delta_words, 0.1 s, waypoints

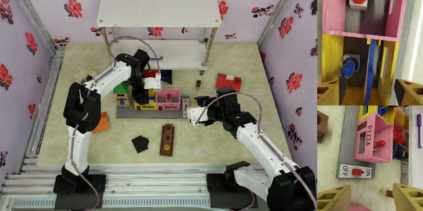R 155 799 439, -54 65 54, -10 -68 72, 43. L -57 857 531, 27 96 0, 9 -3 -100, 54. Camera 952, 0 87 49, 100 0 0

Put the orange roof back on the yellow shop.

R right 25 down 7 away 5 tipnear 8 cw 1 tipleft 1 close 1 L left 13 up 66 tipaway 4 ccw 10 tipright 2 close 1
